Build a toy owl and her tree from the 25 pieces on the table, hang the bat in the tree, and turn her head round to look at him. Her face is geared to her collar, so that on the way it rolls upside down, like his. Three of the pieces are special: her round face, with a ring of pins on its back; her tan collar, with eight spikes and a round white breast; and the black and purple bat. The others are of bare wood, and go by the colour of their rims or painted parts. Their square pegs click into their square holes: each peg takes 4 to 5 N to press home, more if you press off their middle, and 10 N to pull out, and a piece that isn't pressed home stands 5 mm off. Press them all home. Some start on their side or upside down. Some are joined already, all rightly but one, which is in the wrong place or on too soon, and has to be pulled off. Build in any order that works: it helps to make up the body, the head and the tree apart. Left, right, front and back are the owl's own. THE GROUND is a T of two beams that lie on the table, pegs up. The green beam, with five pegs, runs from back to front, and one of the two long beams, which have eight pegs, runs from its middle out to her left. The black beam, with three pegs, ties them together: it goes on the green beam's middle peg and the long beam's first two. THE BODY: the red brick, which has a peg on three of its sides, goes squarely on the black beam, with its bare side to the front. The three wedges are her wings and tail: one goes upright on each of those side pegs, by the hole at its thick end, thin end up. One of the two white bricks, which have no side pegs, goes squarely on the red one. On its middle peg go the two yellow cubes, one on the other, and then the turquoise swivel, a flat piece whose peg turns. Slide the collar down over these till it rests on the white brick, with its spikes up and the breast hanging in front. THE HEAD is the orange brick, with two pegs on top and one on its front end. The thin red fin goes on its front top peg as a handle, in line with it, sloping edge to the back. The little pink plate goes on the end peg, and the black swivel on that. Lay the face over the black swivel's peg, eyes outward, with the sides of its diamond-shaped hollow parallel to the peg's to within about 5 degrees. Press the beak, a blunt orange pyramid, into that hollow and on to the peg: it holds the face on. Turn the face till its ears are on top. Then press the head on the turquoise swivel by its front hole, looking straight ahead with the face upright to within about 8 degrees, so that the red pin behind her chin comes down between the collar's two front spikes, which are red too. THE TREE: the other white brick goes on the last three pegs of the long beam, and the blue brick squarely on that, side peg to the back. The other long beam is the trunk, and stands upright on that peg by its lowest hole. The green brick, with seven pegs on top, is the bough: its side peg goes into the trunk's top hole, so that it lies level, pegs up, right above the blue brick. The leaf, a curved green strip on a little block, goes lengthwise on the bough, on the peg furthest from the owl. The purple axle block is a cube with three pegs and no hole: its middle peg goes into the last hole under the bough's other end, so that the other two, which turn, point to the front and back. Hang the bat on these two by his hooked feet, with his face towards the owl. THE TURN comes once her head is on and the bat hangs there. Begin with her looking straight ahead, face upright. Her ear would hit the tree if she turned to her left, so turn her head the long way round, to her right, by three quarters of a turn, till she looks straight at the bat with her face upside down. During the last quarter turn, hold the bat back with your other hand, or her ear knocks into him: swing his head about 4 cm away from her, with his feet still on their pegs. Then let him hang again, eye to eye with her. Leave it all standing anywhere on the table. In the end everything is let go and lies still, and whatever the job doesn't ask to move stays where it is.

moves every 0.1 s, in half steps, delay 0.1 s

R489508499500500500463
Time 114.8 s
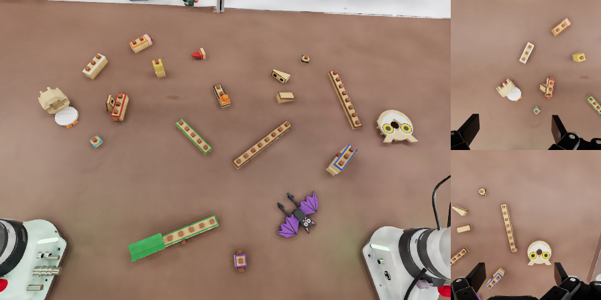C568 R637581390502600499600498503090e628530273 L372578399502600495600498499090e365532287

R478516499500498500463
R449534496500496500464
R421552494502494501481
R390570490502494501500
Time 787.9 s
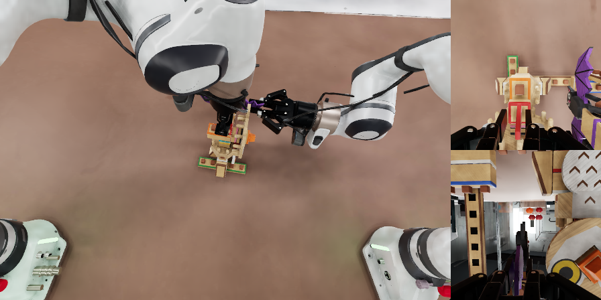C568 R518647347402501519481502402020e606538287 L501638325500600500518500598027e395535277

hold
L502496501
L502494501
L503494499500500500473
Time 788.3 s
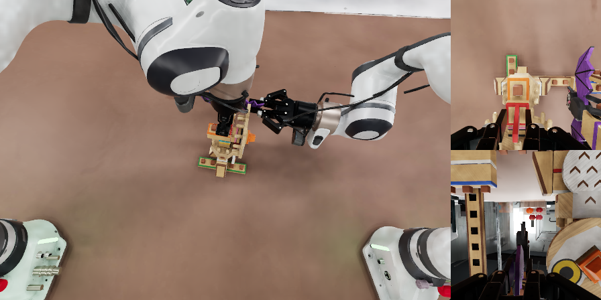C568 R518647347402501519481502402020e606538287 L501639326500600500517500598027e396536278

L503494499500500500473
L501496498500500500475
L501498498499500502492
L499498497499500502494
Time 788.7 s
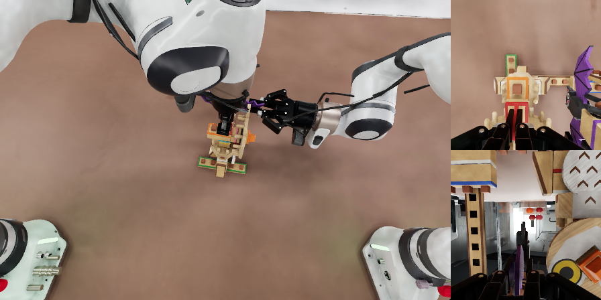C568 R518647347402501519481502402020e606538287 L502639326500600500517500598006e396536277

L499498497499500502494
L499498497499500502494
L498498499
L498498499
L498498499
hold
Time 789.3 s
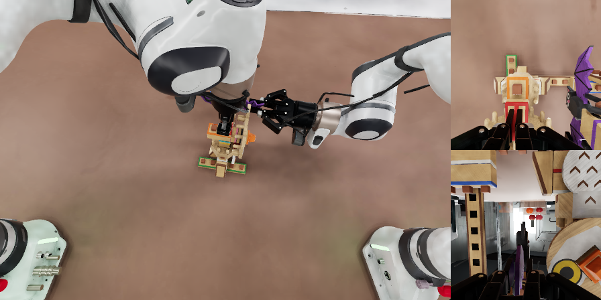C568 R518647347402501519481502402020e606538287 L502639326500600500517500599006e396536277

hold
hold
hold
hold
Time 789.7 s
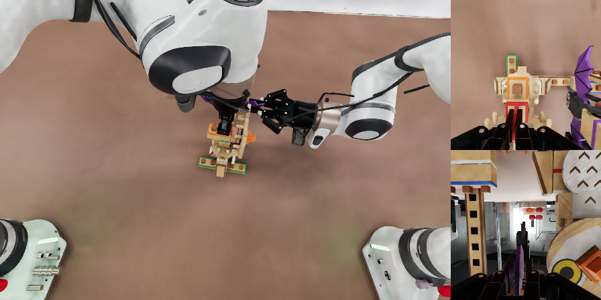C568 R518647347402501519481502402020e606538287 L502639326500600500517500598006e396536278

L500498500500508500494
L500500500500514500494
L500500500500528500494
L500500500500542500494
L499500502500560500494
L500500500500572500494
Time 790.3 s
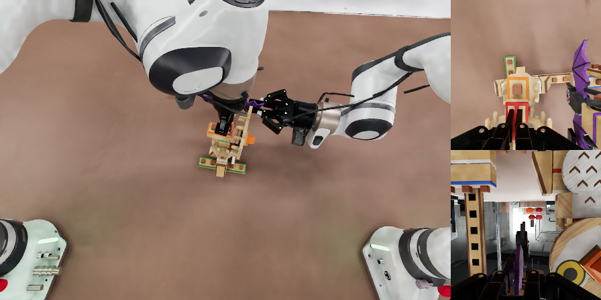C568 R518647347402501519481502402020e606538287 L501639325499600500529500596006e396536278

L500500500498578499494
L500500500498582499494
L501500503498582499494
L501500503498584499494
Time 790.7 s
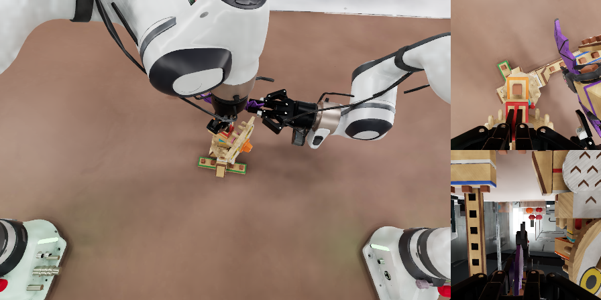C568 R518647347402501519481502402020e606538287 L501639325499600501561500579006e396536278

L501500503498584499494
L501500503498584499494
L501500503498582499494
L501500503498582499494
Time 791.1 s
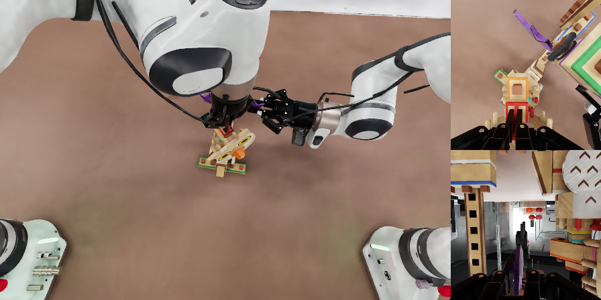C568 R518647347402501519481502402020e606538287 L501639325499600501588501548006e396536278

L503500504498582499494
L504500502498584499494
L504500502498584499494
L504500502498584499494
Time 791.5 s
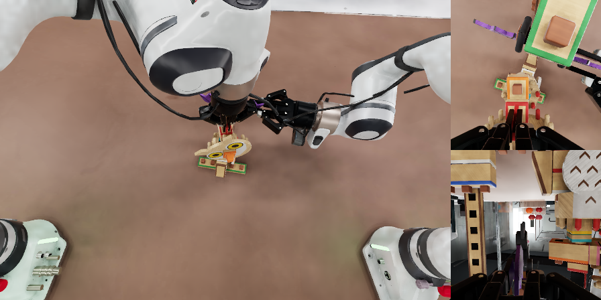C568 R518647347402501519481502402020e606538287 L501639325499600501599501511006e396536279

L504500502499584497494
L504500502499584497494
L504500502499584497494
L504500502499584497494
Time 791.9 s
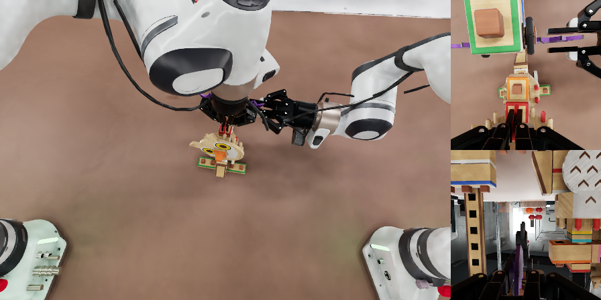C568 R518647347402501519481502402020e606538287 L501639325499600502596502470006e396536280

L504500500497584496494
L504500500497582496494
L504500500497582496494
L504500500499584497494
